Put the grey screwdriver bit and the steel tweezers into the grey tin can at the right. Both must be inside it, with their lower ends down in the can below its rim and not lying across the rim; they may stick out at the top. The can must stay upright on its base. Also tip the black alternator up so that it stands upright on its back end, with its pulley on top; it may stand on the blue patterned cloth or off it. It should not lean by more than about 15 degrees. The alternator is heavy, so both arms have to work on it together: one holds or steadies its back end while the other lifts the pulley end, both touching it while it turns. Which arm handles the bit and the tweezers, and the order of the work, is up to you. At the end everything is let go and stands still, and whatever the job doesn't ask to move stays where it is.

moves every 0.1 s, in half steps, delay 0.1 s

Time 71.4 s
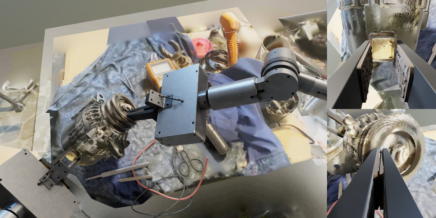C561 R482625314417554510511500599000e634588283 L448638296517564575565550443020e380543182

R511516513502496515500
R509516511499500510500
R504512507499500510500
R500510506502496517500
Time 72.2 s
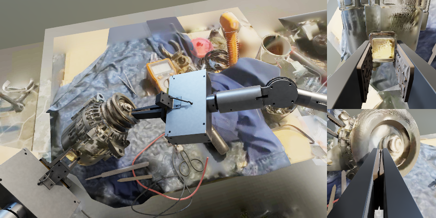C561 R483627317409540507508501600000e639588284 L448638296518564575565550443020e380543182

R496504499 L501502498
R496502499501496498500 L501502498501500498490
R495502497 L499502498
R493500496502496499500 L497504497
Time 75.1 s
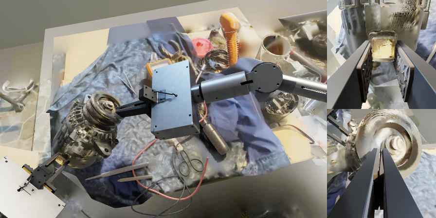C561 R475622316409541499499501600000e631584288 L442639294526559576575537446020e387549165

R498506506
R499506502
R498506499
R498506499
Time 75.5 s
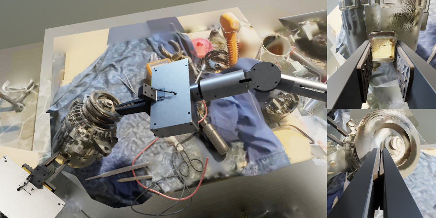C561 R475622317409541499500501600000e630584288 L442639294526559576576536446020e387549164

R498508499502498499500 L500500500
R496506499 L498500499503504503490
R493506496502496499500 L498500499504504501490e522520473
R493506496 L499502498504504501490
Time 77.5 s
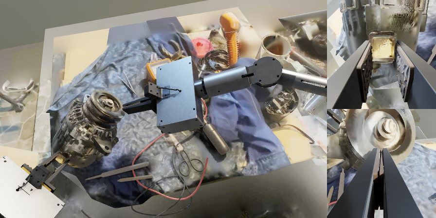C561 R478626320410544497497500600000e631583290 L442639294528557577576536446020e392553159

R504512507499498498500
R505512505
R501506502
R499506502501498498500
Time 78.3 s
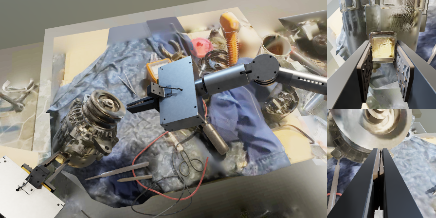C561 R480631322412547496495500600000e630583290 L442639294528557577576536446020e392553159

R499508502
R500506500501498498500
R498504499
R496502499e491504487
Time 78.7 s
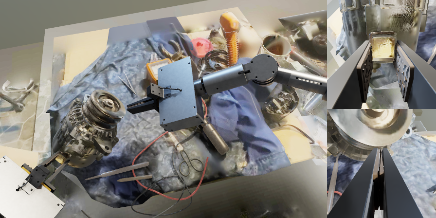C561 R480632323412548496495500600000e629582290 L442639294528557577576536446020e392553159

R497504497e492506485
R495504497
R495504497
R497504497
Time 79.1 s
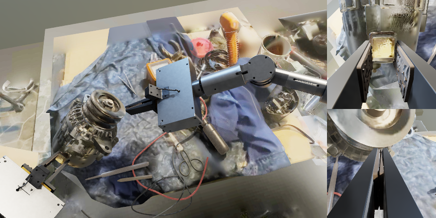C561 R479633322412548495495500600000e627583289 L442639294528557577576536446020e392553159

R497504497
R494504498
R496504499
hold
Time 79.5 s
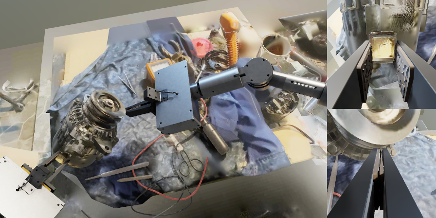C561 R478634321412548495494500600000e626583288 L442639294528557577576536446020e392553159

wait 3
R498498499
R496498499
R496496499 L500500500501500498490
R496496499
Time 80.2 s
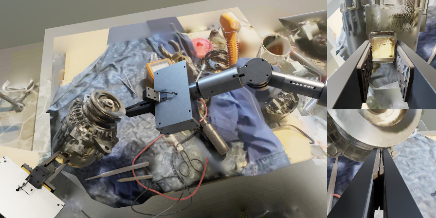C561 R477634321412548495494500600000e626583288 L442639294528557577576536446020e392554159

R494496498 L498502499502500499490
R495494497 L496502499503500497490
R493492496499500498500 L497502497503500495490
R491492495 L497504497503500495490
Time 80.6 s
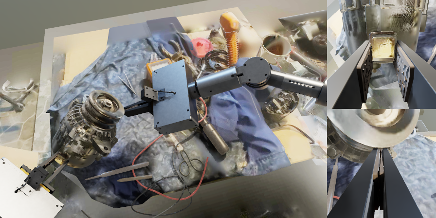C561 R476633321413548495495500600000e625582288 L442639294530555578577535446020e395556156

R491490495501500498500 L497506497504502493490
R491490494501500496500 L495506497504502493490
R490490491 L493508496504502493490
R488490491501498496500e485496494 L490508497506502491490
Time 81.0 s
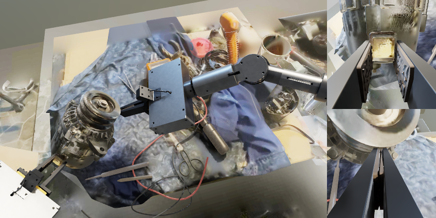C561 R475631320414550496495500600000e624581290 L440640293533551579579531447020e401561152

R487488488500498494500e481494495 L490510497509504490490
R483486487 L491512495509506490490
R481488487501500496500 L488512497509506490490
R481488485500500494500 L488514499509508490490
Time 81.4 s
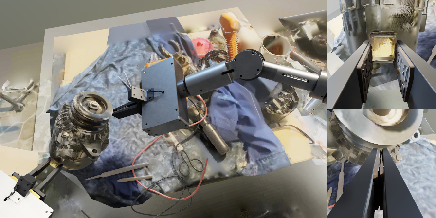C561 R471629318415553495494500600000e620579290 L438642292540543581581525447020e409567150

R481488485502498492500 L488514499509508488490
R481488485502498494500 L488514499511508491490
R479490486502498494500e472490490 L490514499511508491490
R479492486502498494500e468490487 L489514501511508491490
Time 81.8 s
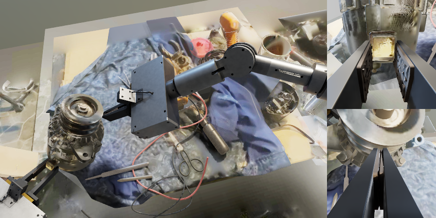C561 R467626314418557494493500600000e616577291 L435645292548533581581518445020e412572153

R488494491 L495508503507506498490
R488496492499500496500 L498508501508504500490
R484496491 L494512498510504494490
R486494492501498498500 L496510501507504496490
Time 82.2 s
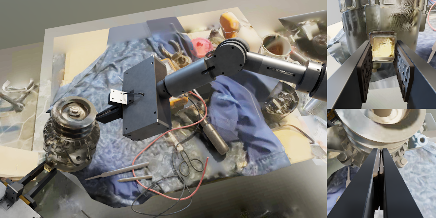C561 R464625312420560494493500600000e612575289 L433647292552526581581514443020e414575157

R487496494501498496500e479494484 L498508501507504498490
R486496492e476494481 L498510499507504498490
R486496490499500496500 L498510499507502496490
R491498495 L498506499506502500490
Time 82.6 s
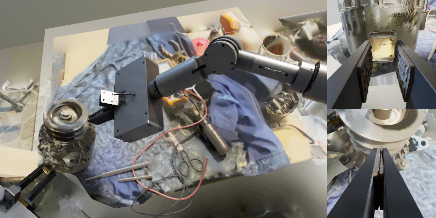C561 R461624311422562494492500600000e607573287 L432650291554520581582510443020e415578161

R494498498 L500506500506502500490
R495498497 L498510499509502496490
R495498497e490502483 L498508499509502496490
R496498499e493504481 L501504502
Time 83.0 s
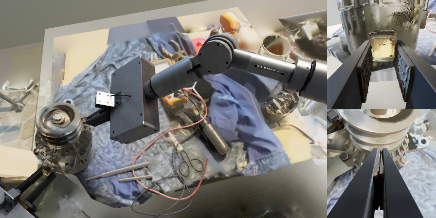C561 R459623310422562494492500600000e605572287 L431652291555515582582507443020e416581165

R497498497 L502504501506502500490
L500506500507502498490
R498500499 L501504502507500498490
L500504500
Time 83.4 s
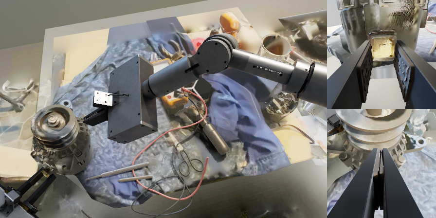C561 R459623310422562494492500600000e604572285 L430654290556511582582505443020e417582169

R499500498 L500504500504502499490
L501502502505502497490
Re495504486 L501502502
Re496504484 L502502501504500499490
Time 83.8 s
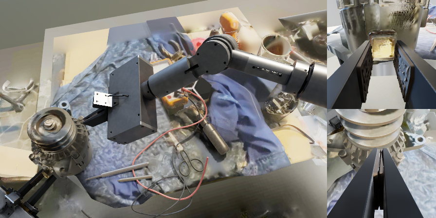C561 R459623310422563494492500600000e604572285 L430655290556508582582503444020e418584172

hold
L501500502506502500490
L499500502506502500490
L501500502504500499490
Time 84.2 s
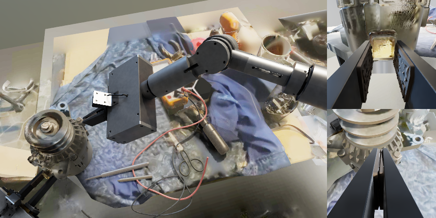C561 R458623310422562494492500600000e603572283 L430656290556506583583502444020e419585174

L502500501504500499490
L502500501504502499490
R498502499 L503500503504502499490
R498500499
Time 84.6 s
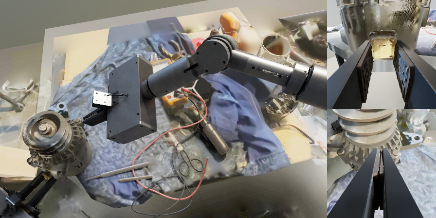C561 R458623310422563494492500600000e603573283 L429657290556504583583500444020e419586177

Re497504489 L501498502506500500490
Re497504487 L502500501
hold
hold
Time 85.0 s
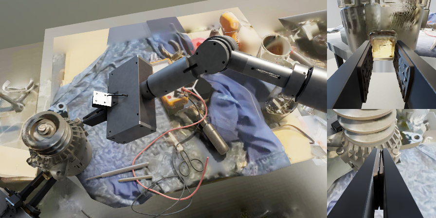C561 R458623310422563494492500600000e602573282 L429657290556501583583499444020e420586179

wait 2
R500500500500500500520 L500500500501500502521
R500500500500500500520 L499500498502500501521
R500500500500500500509 L499500498497500495513
L495502497497500495500
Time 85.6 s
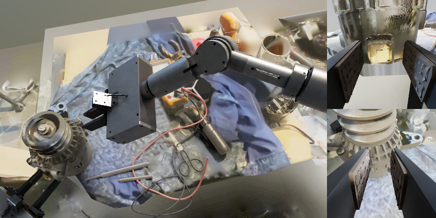C561 R458623310422563494492500600020e602573282 L430656290557500582582503443040e420586180

L491500487
L488498484
L486498484
L488498484
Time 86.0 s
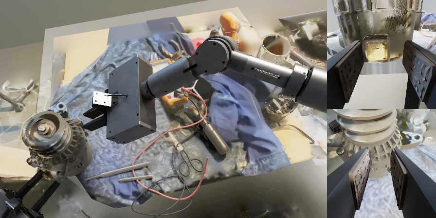C561 R458623310422563494492500600020e602573282 L430656288558499582582502442040e420586180

L491498489
L492496492
L494492492
L494492492
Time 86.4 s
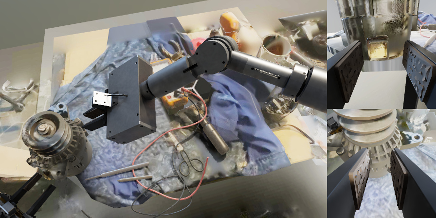C561 R458623310422563494492500600020e602573281 L428655286558499582582503442040e419586177

Re497504489 L494494492495500497500
Re497504489 L494496492495500497500
L494496492
L495496495
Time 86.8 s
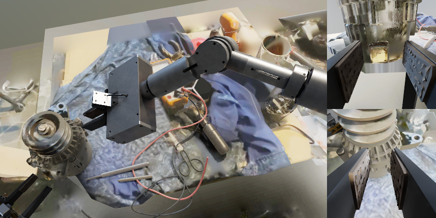C561 R458623310422563494492500600020e602573280 L427653285557499582582502443040e418584175

L495498495
L495498495
L497496497
L497496497
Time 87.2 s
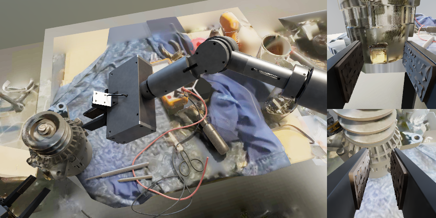C561 R458623310422563494492500600020e602573280 L427652284558499582582502442040e418584173

L497498495
L495500497
L495500497
L497498497
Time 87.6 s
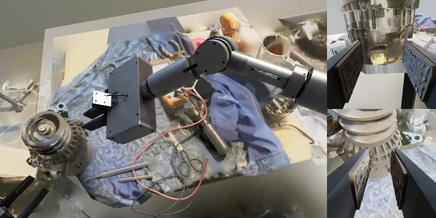C561 R458623310422563494492500600020e602573280 L426651283558499582582502443040e417583172

L497498497
L497498497
L497498497
L497498497
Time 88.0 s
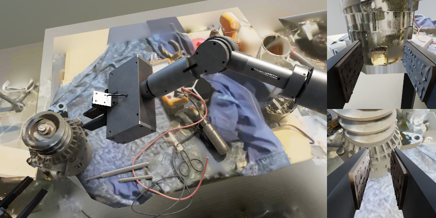C561 R458623310422563494492500600020e602573280 L426651283558499582582502442040e417583171

L497498495
L497500497
hold
hold
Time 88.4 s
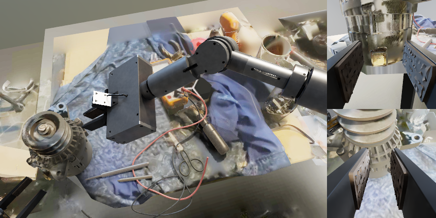C561 R458623310422563494492500600020e602573280 L426650282558499582582502442040e417583170

hold
hold
hold
hold
R508504502e508504502
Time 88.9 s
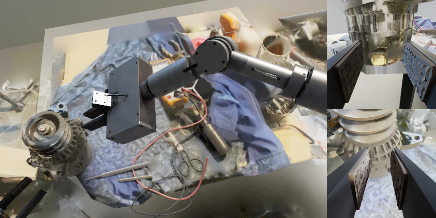C561 R458623310422563494492500600020e602573280 L426650282557499582582501443040e417583170

R525518499503500495500e523514508
R547536488505500489500e542524513
R569556475504498485500e561532519
R587576455503496482500e573536520
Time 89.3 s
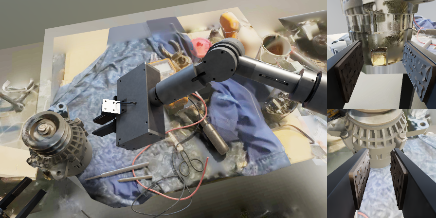C561 R465628307426567495491498600020e608577282 L425650282557499582582500443040e417583170

R598590437503496480500e578536517
R601592426501496480500e573530514
R587578430499494481500e559522510
R558550456499496487500e534512505
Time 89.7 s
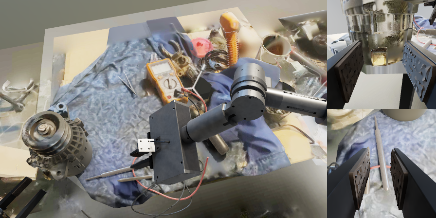C561 R485646293437577493488499599020e623583285 L425650282557499582582500443040e417583170

R521520483e514504502
R504504499
hold
hold
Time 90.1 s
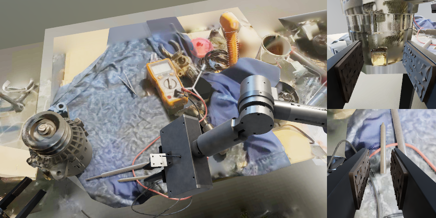C561 R491651289440579492487500599020e627584286 L425650282557499582582500443040e417582170

hold
L499488498496496499494
L499476496492494500494
L498476491491494502500
L496476491489494501500
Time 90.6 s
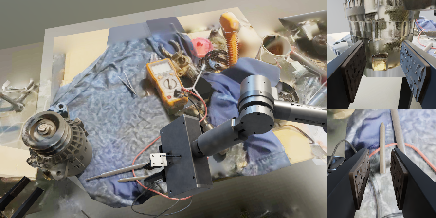C561 R491651289440579492487500599020e627584286 L425647282555502583584498445035e417580164

L496476491490494499500
L498476491492494500500
L500482494494496500500
L498482493492496500500
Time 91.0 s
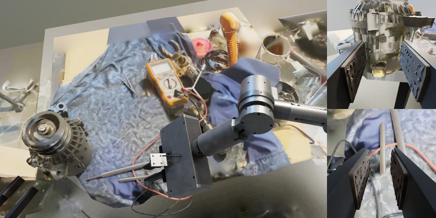C561 R491651289440579492487500599020e627584286 L425641281551508585586494449035e416575154

L497476495489494501500
L500474494491494502500
L498476491490494499500
L498476493490494499500
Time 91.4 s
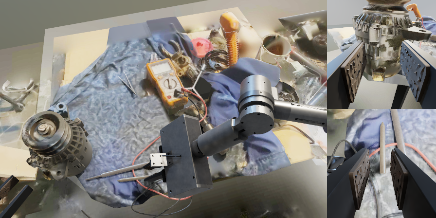C561 R491651289440579492487500599020e627584286 L424636280548514587588491453034e416570147

L498476493489494501500
L500484494494496500500
L501484496494496500500
L502476501489494501500
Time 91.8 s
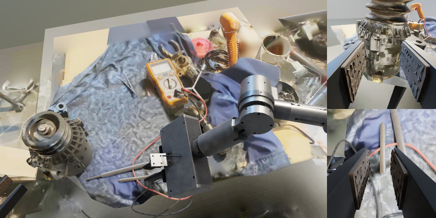C561 R491651289440579492487500599020e627584286 L424631279544519587590488457034e415565141

L502474501487494501500
L502476499487492501500
L502474501489492501500
L502482499492496500500
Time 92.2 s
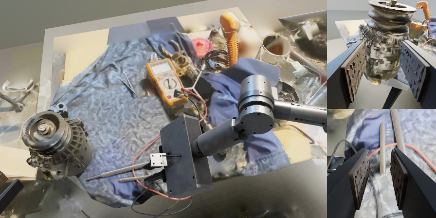C561 R491651289440579492487500599020e627584286 L425626280539527588592484464034e413559136

L503484503492496500500
L506480510489494501500
L508476510487492501500
L506476508487492501500
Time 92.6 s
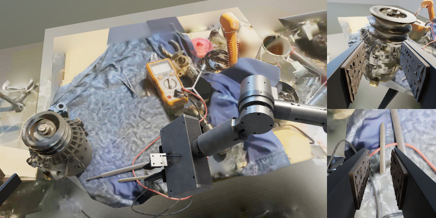C561 R491651289440579492487500599020e627584286 L426621281535534587593482469034e409553135

L506478508489494501500
L505488505494496500500
L506490508492496500500
L508486515489494501500
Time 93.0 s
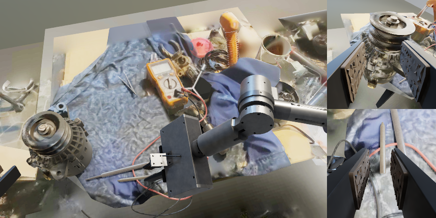C561 R491651289440579492487500599020e627584286 L427617283531540586595480475034e404547135

L512482518489494501500
L512482518489494501500
L510480517489494501500
L507486512492496500500
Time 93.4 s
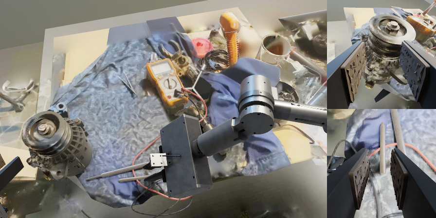C561 R491651289440579492487500599020e627584286 L429614286527548584596478482034e396540140

L509488513492496500500
L512488518490496499500
L513486522491496502500
L511486522491494502500
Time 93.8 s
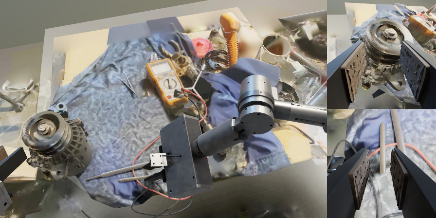C561 R491651289440579492487500599020e627584286 L431611289524554581596477487034e388533148

L511484520489494501500
L511484520489496501500
L513486522491496502500
L512488524491494502500e477482556
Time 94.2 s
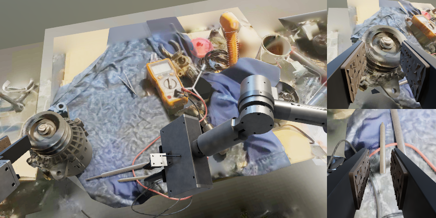C561 R491651289440579492487500599020e627584286 L433609293520560577597476494034e380527160

L512488524490494499500
L514486525490494499500
L514486525491494502500
L513486522492496500500
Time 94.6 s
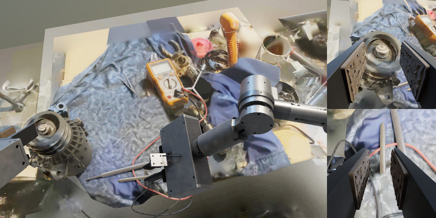C561 R491651289440579492487500599020e627584286 L436607298516566573597476501034e375523173

L512490524492496500500
L514492526491494502500
L515490527489494501500
L515490527490494499500
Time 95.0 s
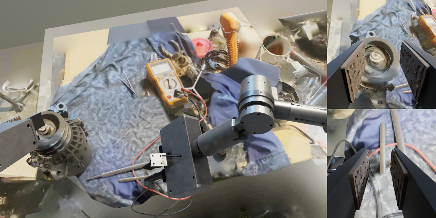C561 R491651289440579492487500599020e627584286 L438605303512572568597477507034e373521184

L515490527492494500500
L516492525492496500500
L516494525492496500500
L514496525492496500500
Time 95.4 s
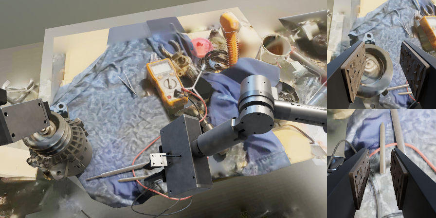C561 R491651289440579492487500599020e627584286 L441604307509577563597478513034e373522195

L516498525492496500500
L515498527494494500500
L517498528494496500500
L518498526492496500500
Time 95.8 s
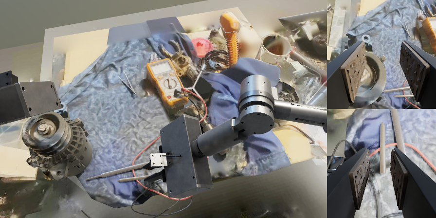C561 R491651289440579492487500599020e627584286 L443604312506581559596479519034e374526205

L512498518494498500500
L512500518496498501500
L513506520494496500500
L517506523494496498500
